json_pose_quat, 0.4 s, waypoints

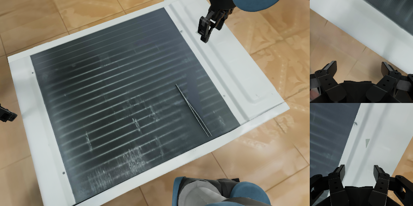R 463 -284 369, -1 1 -100, 61 -79 -1, 55. L 334 313 320, 4 -1 -100, -65 -76 -1, 85. Camera 83 -65 834, 37 -5 -93, -15 -99 0
{"right": {"position": [0.463, -0.284, 0.369], "rotation": [0.005, -0.946, -0.324, 0.004], "gripper": 0.055}, "left": {"position": [0.334, 0.313, 0.320], "rotation": [0.000, -0.938, 0.345, -0.019], "gripper": 0.085}}

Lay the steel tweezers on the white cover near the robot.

{"right": {"position": [0.291, -0.206, 0.372], "rotation": [0.004, -0.980, -0.200, 0.002]}}
